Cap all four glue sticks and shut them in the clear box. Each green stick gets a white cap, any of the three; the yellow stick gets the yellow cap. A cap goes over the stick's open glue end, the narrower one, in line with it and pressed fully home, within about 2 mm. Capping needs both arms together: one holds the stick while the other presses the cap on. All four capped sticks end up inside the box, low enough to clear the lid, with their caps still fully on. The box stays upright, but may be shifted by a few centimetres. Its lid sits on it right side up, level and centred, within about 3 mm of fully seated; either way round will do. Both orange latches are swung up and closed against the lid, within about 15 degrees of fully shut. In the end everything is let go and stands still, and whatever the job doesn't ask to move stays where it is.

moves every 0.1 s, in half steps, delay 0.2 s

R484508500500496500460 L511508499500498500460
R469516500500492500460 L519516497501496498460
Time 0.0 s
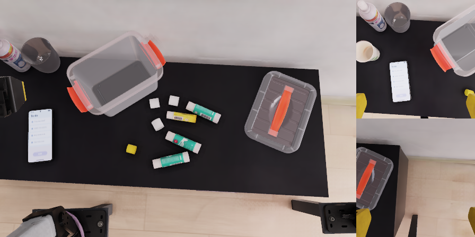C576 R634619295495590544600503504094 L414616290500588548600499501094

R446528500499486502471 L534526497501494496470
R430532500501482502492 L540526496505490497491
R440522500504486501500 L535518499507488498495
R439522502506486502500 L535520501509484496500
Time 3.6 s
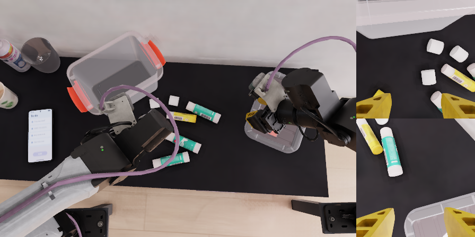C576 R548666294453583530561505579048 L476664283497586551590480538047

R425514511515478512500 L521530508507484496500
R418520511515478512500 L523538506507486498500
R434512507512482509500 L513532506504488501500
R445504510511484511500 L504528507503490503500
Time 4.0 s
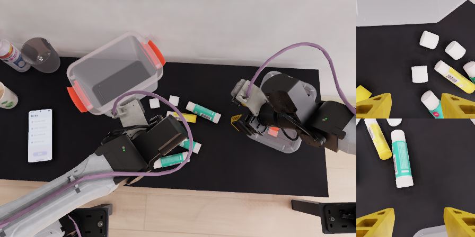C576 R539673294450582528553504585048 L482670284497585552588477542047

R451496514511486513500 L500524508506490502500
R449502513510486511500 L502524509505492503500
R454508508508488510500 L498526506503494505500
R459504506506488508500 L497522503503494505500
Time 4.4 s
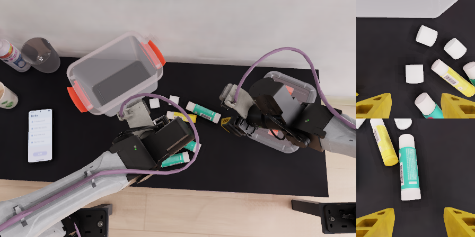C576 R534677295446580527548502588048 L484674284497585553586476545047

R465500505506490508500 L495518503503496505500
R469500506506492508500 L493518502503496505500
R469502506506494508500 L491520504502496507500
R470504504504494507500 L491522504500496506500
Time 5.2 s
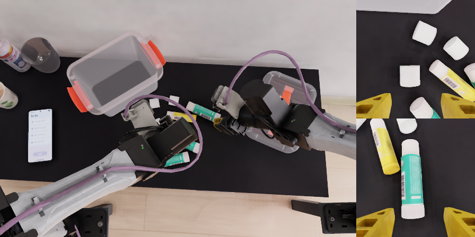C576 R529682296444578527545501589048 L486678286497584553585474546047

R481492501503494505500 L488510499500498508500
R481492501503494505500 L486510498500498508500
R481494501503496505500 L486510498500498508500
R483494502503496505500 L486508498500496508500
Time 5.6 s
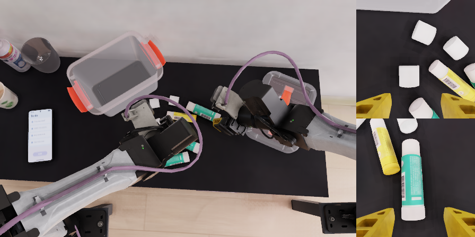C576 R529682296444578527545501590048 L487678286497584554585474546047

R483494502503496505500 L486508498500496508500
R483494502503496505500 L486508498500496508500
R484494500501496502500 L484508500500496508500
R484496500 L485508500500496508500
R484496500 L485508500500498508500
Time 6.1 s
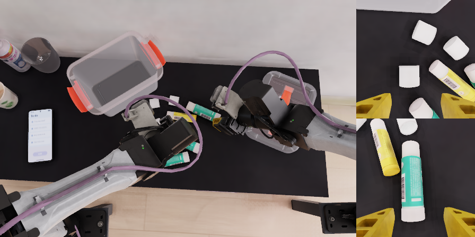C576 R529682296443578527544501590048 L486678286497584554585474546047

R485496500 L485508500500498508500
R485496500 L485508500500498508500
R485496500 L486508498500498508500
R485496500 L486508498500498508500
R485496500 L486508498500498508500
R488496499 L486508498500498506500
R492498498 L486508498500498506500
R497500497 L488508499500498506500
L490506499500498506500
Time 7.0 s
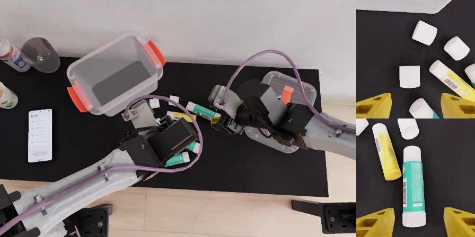C576 R527681296442577527544501590048 L486679286497584554585474546047

L490504499500498506500
L489504501500498506500
L489504501500498506500
L489504501500498506500
R496508499 L489510503500498506500
R496516499 L490516506500498506500
R492530498 L489530510500498506500
R488538499499498502500 L488540513502498509500
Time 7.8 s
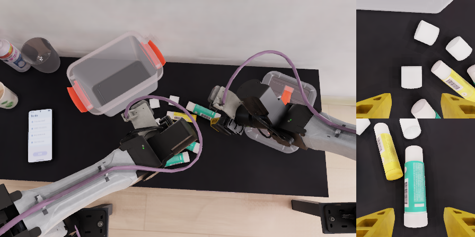C576 R527682296442577527543501590048 L486679286496584553585475546047

R485542502 L487548517502498509500
R484544504501498502500 L489550520502498509500
R483534508 L492544521503498505500
R480524511505500505500 L497538520
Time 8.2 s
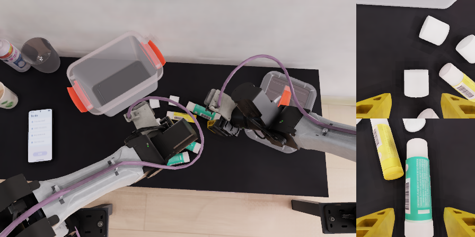C576 R525688296443578525542502591048 L485686287493585553585478547046

R482514512504500507500 L498530516
R482508512504502507500 L496524514
R490506508 L495514509
R495506505 L492510506
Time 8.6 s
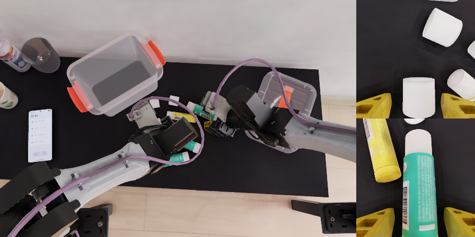C576 R523693296442577525541501591048 L485692289492584553585478547046

R499506502500502500460 L489510503499500504460
R502506501500502500460 L487510501497500505460
R502506501500502500472 L487510501497500505474
R502506501498502499472 L490510499497502505474
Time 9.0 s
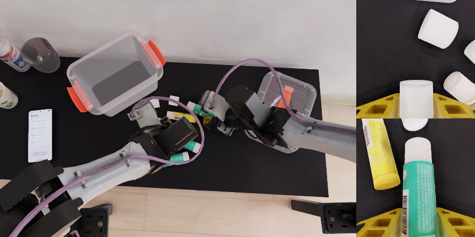C576 R522693297440576526541501591028 L486692290493584554585476547027

R502506501498502499472 L490510499497502505474
R509484496 L491490494497500503490
R517460492 L495472488498500499490
R519450491502490501490 L494456482496502499490
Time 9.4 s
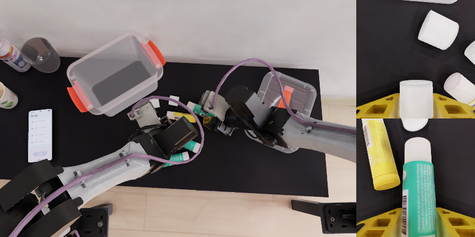C576 R522693297440576526541501591029 L486692290493584554585477547027

R522440489504478501490 L498440477495506497490
R515438490511464507490 L505434474491514495490
R515442492514456510490 L513438468485522494490
R513448491516450510490 L520444464481532495490
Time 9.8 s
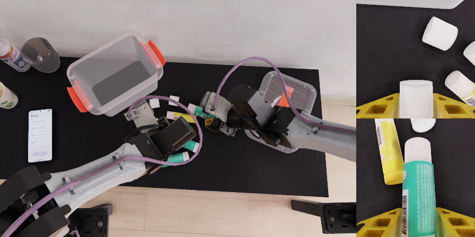C576 R523689295439576522535501594029 L484687288493584553585477547027

R510450486517448513490 L523446459479536494490
R505448483519446515490 L526448455479540494490
R501442482520444518490 L529448454479542492490
R498438483521444522490 L531448453480542490490
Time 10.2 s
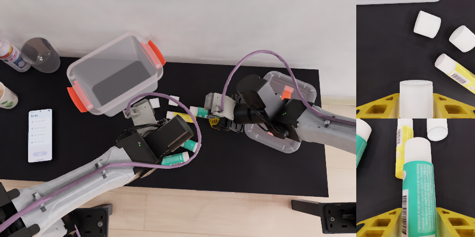C576 R525686295433573512514496599029 L486680284501588547590478538027

R496434484522446525490 L534448451480542490490
R492430485524446527490 L536448452482544489490
R492432483526446528490 L536448450483544487490
R491434481525448530490 L536448450483544485490
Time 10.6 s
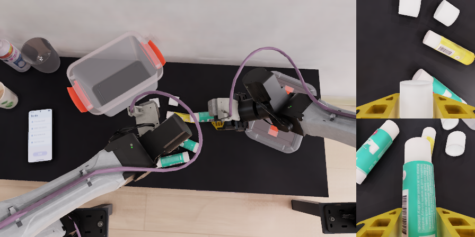C576 R525683293427568499489489599029 L490674279512592538595478524027

R493440480523448529490 L537446448485544486490
R496444478523450531490 L539444448486544484490
R495448480523450531490 L539444448486544482490
R496458476521452530490 L538444450488542482490
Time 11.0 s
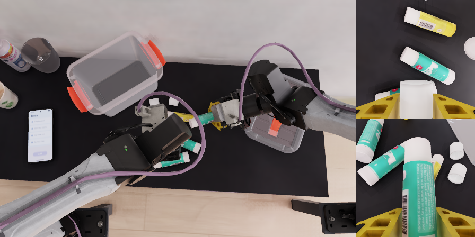C576 R523676291420559488467475591029 L494669273523593528596474508027

R497464474521452530490 L539442448489542480490
R499472473518454532490 L538444450489542478490
R500476471516456531490 L538442452491540479490
R501476473516460533490 L536446458493538480490
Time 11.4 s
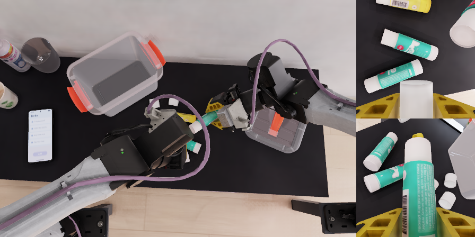C576 R521670289416550477453457577029 L499664266532593517595468492027

R501474473516462533490 L537446462493534480490
R503478480510472525490 L528456472496526482490
R502480484509478521490 L528460481496522484490
R502482486506482518490 L529464485498520485490
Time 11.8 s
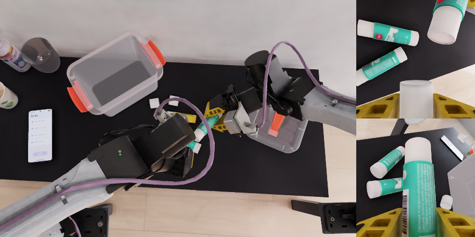C576 R520668286415540465447443562029 L503660262540591508590462480027

R504486486504484516490 L532464490498518485490
R502486486501488513490 L528472495499514489490
R498486483497490510490 L525482500498510491490
R497486481496492507490 L520488501498508493490
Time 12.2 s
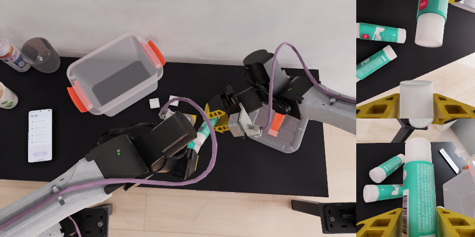C576 R519666285415536460447435554029 L505657261545589505587458474027

R499486481497494505490 L519488505498508493490
R499488481497494503490 L520484503498506493490
R500490484495496503490 L518482503500506492490
R504490486495498503490 L513482499500506494490
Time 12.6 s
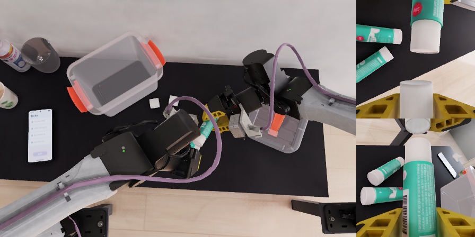C576 R518665284415534459448433552029 L507657261545589503586458473027

R505490489493498502490 L513482499500506494490
R507492488492498500490 L513484499500504494490
R510494486492498500490 L511484499498504493490
R510496486490498499490 L511484499498504493490
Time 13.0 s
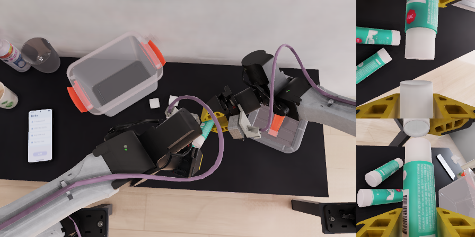C576 R517665284415533459448431551029 L508657262545589503586458472027

R510494486490498499490 L511484499498504493490
R510496486490498499490 L511484499500504494490
R510496486490498499490 L511486499500504494490
R510496486490498497490 L511486499500504494490
R510496486490498497490 L511484499500504494490
R510496486490498497490 L510484501500504494490
R510496486490498497490 L510484501500504494490
R510496486490498497490 L511484499500504494490
R510496486490498497490 L511486499500504494490
R509496488492498498490 L511484499500504494490
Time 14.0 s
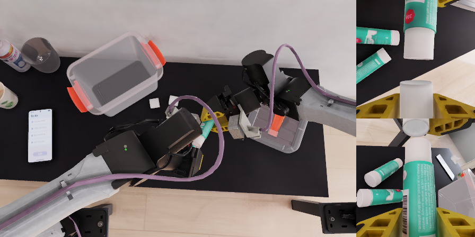C576 R517664284415533459449431551029 L508657261545589502586457472027

R507496489492498498490 L510486501500504494490
R506494493 L510484501500504494490
R505494495 L511484499500504494490
R503492497 L511486499500504494490
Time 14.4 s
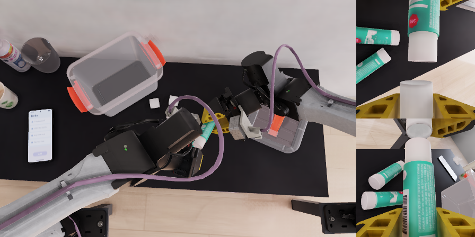C576 R518665283416533457447433552029 L508657261545589502586457472027

R502492499 L511486499500504494490
R502492499 L510484501500504494490
R502492499 L510484501500504494490
R502492499 L511484499500504494490
R502492499 L510486501500504494490
R502492499 L511484499500504494490
R502492499 L511486499500504494490
R502492499 L510484501500504494490
R502494501 L510484501500504494490
R502494501 L511484499500504494490
R502492501 L511486499500504494490
R502492501 L510484501500504494490
R502494501 L510484501500504494490
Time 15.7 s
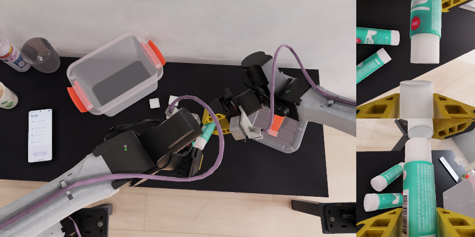C576 R518665282416532456447434553029 L508657261545589502586457471027

R502494501 L511486499500504494490
R500494500 L511486499500504494490
R500494500 L511484499500504494490
R501494502 L510486501500504494490
R499494502 L510484501500504494490
R499494502 L511484499500504494490
R501494502 L511484499500504494490
R499494502 L511484499500504494490
R499494502 L510486501500502494490
R499494502 L510484501500504494490
R497496497 L505492495497500495490
R493498494498500499490 L502496492494498498490
R489496487496498499490 L503498490493498496490
R486494484 L505496489491498495490
R484494481496496499490 L506496487491498495490
R486494484 L506496487491500495490
R489494489498498501490 L505496489491500495490
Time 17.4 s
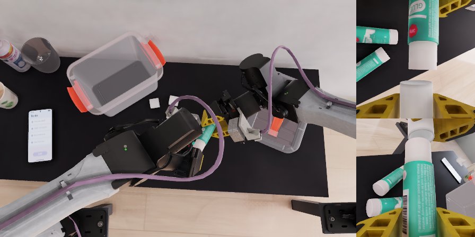C576 R517665280417532454445437555029 L508657261546589501586456472027

R488494491 L505496491493498496490
R489494493 L502498492494498498490
R491494494 L502498494
R491494494 L501498496
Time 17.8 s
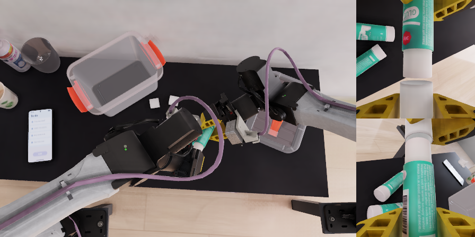C576 R516665278418532453444438555029 L509657260547588499585455473027

R491494494
R489490487501496504490 L502498507502498499490
R489488478501494504490 L506498516507498498490
R488482468500490506490 L509498527509494496490
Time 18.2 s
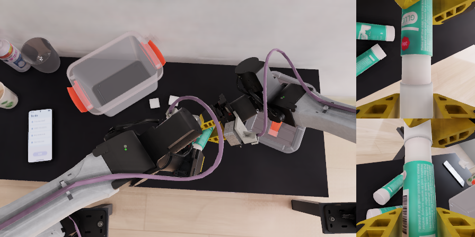C576 R515664277418532453444439556029 L509657260547588499585455473027

R488478461500488508490 L515496537512494495490
R487474455499486510490 L517494546514492493490
R488472453499484512490 L517492552517490492490
R489468456499484512490 L517488554517490490490
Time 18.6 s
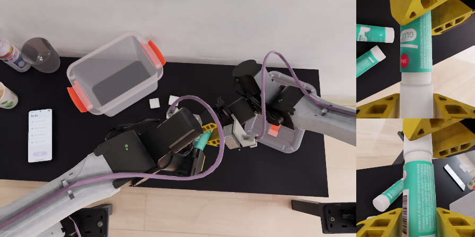C576 R514664275419531451444438555029 L509657260547588499585454473027

R487464449500482515490 L517486559518488488490
R486460444500480516490 L518484563520488487490
R485460440501480519490 L519484567520486487490
R486462443500480516490 L519486567520486487490
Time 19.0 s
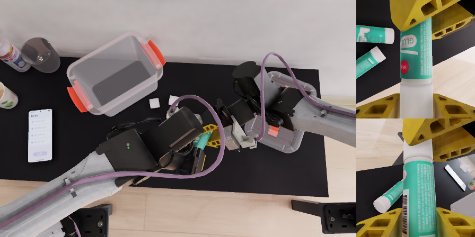C576 R514664274418531451444438555029 L510657261547588499585454474027

R486460438501478519490 L521486570523486485490
R485458434501476521490 L521484576523484483490
R485456432503476521490 L521484578525484484490
R485456432504476522490 L521484578524482481490
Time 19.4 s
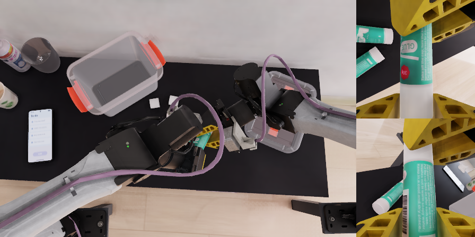C576 R514663274418530452445438556029 L510657261548588498585453474027

R485458432504476524490 L521486578524482481490
R483456433506476524490 L519486577524482481490
R483454433506474524490 L519484577526480482490
R483452433506474522490 L519482577527480484490
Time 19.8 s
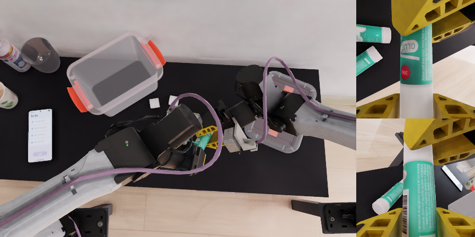C576 R514664273416528453447437556029 L510658261550587497584451475027

R483450433506472522490 L519480577527480484490
R480450435506472522490 L516478579527480484490
R482450435504472522490 L516478579527480484490
R480450435504472522490 L518478579527480484490
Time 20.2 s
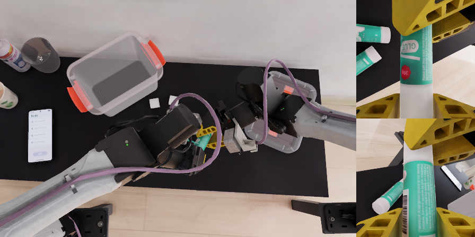C576 R514664273416528454448436557029 L510658261551586496583450476027

R481450433506472522490 L518478579527480484490
R483450433506472522490 L516478579529480485490
R482450435506472522490 L516478579529480485490
R487462457507482519490 L512482557520484489490
R489474478509490513490 L507486537513490491490
R493482494508496510519 L504490524508492492490
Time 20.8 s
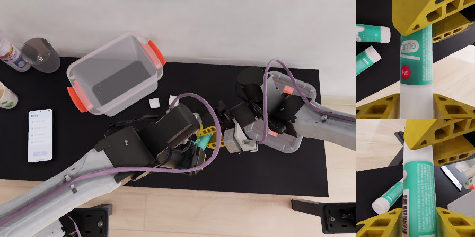C576 R514664273416528454448436557029 L510658261551586496583450476027

R496490507509500506519 L501492511503494495490
R495490505509500506517 L501492513503494495490
R495494509509502505500 L501492504502496494490
R506496518509502505500 L501492502
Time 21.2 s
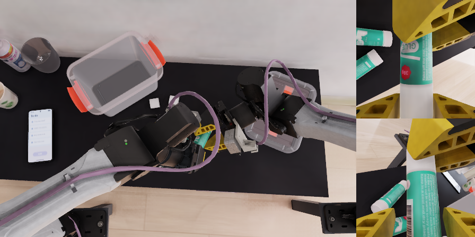C576 R514663273416527453448435556046 L510658262551586498583450476027

R516494525509502505500 L501490502
R537494533507502504500 L501490502502498494490
R556492540508502502500 L501488502502498494490
R574494526506502502500 L501488502502498494490
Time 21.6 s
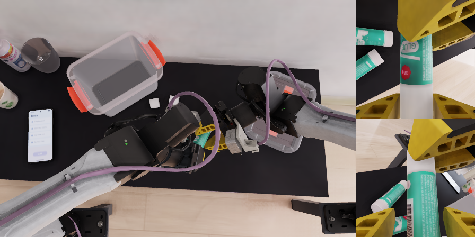C576 R515663274416527453448434555046 L510659262551586498584450477027

R583498506 L501488502502498494490
R579504484 L492482490
R569508475 L483476477503500495490
R551510479 L457468491509504498490
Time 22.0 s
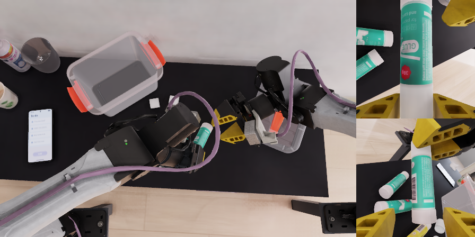C576 R526661278415526455450433555046 L510659262551586498584450477027

R542510482 L438464508514510504490
R527508491 L445474512513512506490
R516508496 L440484531514516510490
R509506498 L443486543517520513490
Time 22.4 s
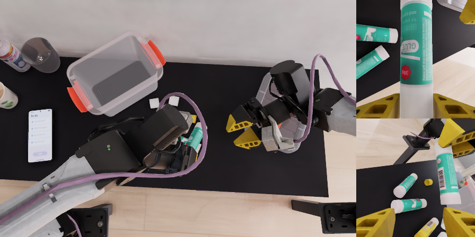C576 R534661274415526454450433555046 L504655262551586501583451475027

R506508500 L438480560520524511490
R506508502 L459478545517522507490
R506506502 L459484545516524509490
R506506502 L455492546515526512490
